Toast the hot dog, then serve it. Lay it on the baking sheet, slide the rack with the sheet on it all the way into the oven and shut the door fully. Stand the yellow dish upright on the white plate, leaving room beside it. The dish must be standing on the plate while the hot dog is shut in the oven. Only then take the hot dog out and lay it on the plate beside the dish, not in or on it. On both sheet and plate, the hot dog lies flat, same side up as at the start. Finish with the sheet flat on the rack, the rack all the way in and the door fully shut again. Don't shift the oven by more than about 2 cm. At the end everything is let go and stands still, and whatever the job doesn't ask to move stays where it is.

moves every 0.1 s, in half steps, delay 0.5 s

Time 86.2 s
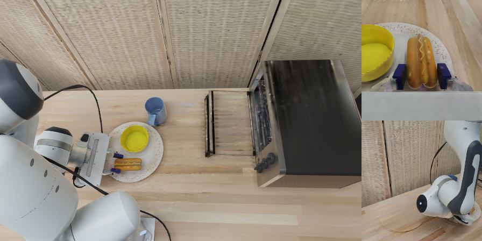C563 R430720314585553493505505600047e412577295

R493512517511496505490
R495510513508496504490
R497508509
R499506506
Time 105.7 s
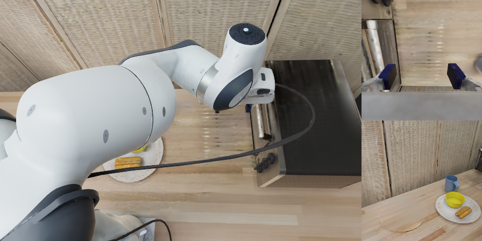C563 R530664339503600500600497497080e450562261

hold
hold
hold
hold
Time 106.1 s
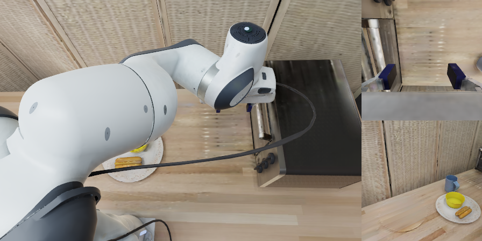C563 R530663339504600500600496497080e451562262

done
